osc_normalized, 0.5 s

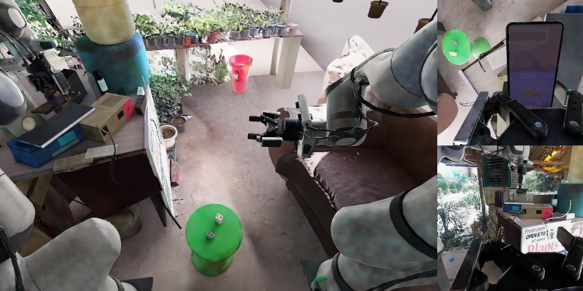R 415 -110 643, 24 97 0, 97 -24 0, 88. L 622 563 671, -14 -10 -99, 34 93 -14, 76. Camera -134 27 1126, 70 -5 -71, -10 -100 -3

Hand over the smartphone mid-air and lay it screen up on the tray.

[0.000, -0.001, 0.002, 0.000, 0.000, 0.000, -1.00, 0.083, 0.199, -0.388, 0.054, -0.116, -0.097, 0.18]
